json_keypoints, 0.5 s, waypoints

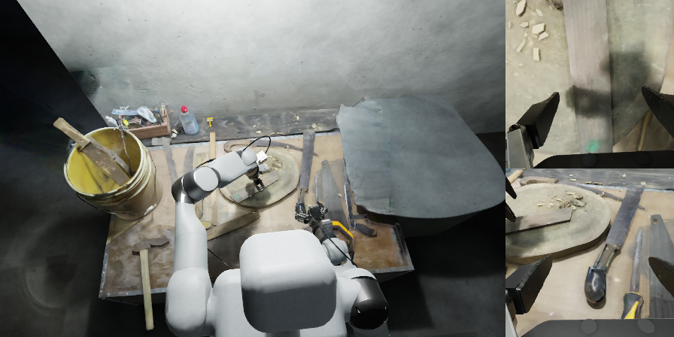R 432 -217 157, 83 10 -55, 14 -99 3, 100. L 583 -5 90, 6 -13 -99, -89 -46 0, 86. Camera -45 55 1454, 46 -3 -88, -9 -100 -1
{"right": {"points": [332.8, -229.3, 223.0, 424.3, -157.7, 155.6, 440.7, -276.9, 158.9]}, "left": {"points": [575.7, 10.6, 208.7, 536.1, -29.4, 90.1, 630.8, 19.2, 89.9]}}

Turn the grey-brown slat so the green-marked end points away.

{"left": {"points": [588.1, 6.8, 162.5, 548.1, -30.9, 43.5, 642.2, 16.9, 43.5]}}
